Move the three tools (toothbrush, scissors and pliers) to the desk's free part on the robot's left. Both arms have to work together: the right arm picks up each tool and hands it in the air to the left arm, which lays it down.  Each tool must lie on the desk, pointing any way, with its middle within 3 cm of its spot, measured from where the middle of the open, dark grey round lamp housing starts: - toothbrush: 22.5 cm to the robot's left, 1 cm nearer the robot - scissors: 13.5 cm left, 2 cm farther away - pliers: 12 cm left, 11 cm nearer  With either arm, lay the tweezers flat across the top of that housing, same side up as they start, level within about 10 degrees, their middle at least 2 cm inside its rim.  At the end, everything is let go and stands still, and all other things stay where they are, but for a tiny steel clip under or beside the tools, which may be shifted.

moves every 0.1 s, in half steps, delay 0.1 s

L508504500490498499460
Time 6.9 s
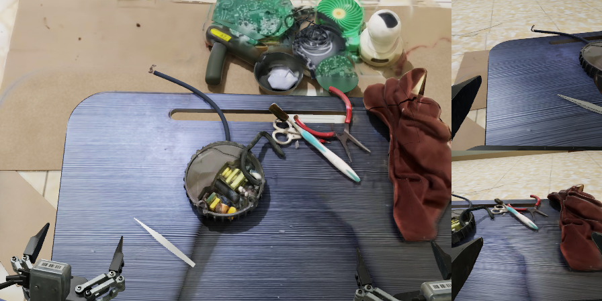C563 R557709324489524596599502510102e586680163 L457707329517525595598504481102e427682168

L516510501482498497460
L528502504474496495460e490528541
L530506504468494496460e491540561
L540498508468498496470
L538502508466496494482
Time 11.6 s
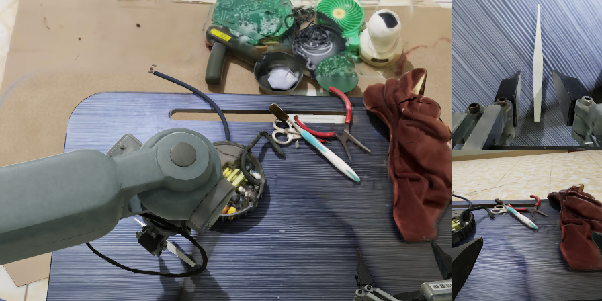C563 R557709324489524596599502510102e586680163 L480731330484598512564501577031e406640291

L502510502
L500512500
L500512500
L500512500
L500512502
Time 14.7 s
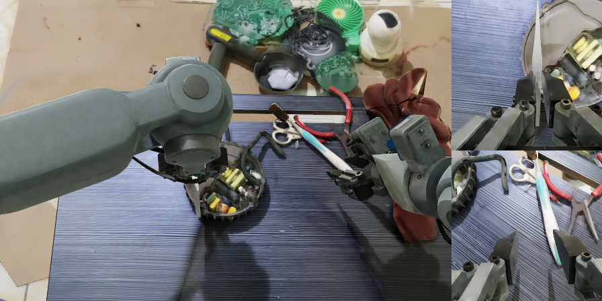C563 R544723358465577553580496559036e631645255 L493722350498598520600500508008e412632297

R502506534492492492500 L507504518500516500493
R505506518494496494500e488456539 L505500512500508500493
R503504514496496496500e488462531 L502506506
R501504514496496496500 L502512504500504500493e504490504
R499504516496496496500 L502516504e502492504
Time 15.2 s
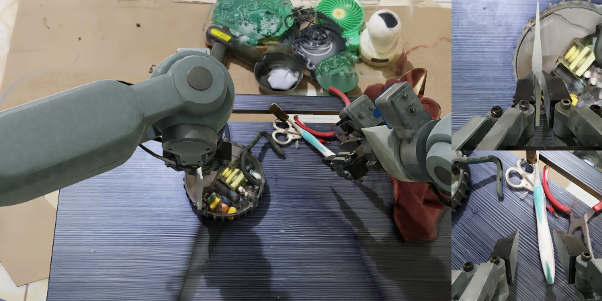C563 R543724363465582545576496565036e627633268 L494723353500598520600500498008e414632298

R499504514496496496500 L500514506
R499504514496496496500e482462531 L502514506502504500493
R499504514494496496500e480456533 L502518502
R505500512 L500512498
R504500508 L500504500
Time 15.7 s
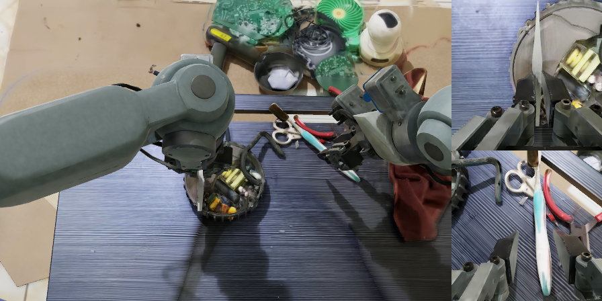C563 R542725366466585540573497568036e623628274 L494727354500598520600501495008e415632298

hold
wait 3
R502506500 L504500500
R502512500500498500500 L506500500
R502516500 L506500500
R502518500500498500500e491472513 L504500500
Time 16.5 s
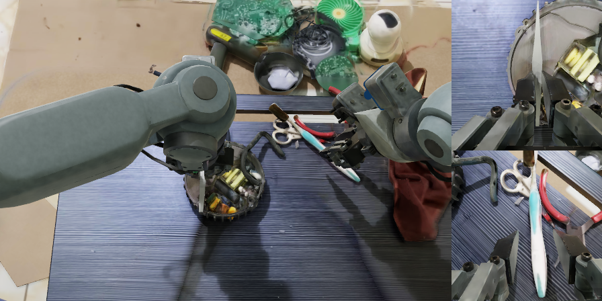C563 R542726366466585540573497568036e622627275 L495727354500598520600501495008e416632298

R502518500500496500500e489464517 L504500500
R508512504
R506508502
hold
hold
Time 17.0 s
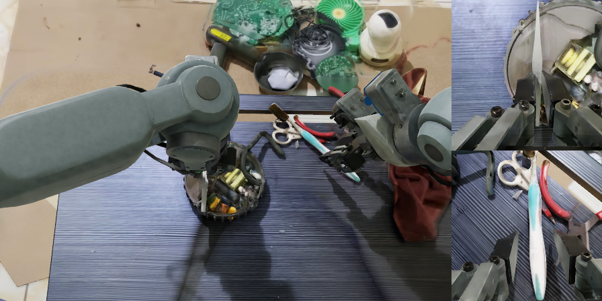C563 R543729366465585539572497570036e621623277 L496727354501598520600501495008e416632299

hold
R500506500 L500500500500500500518
R502510498 L500500500500500500518
R504516498 L500500500500500500515
R502516500e491480513 L500500500500500500505
R502514500e487474515
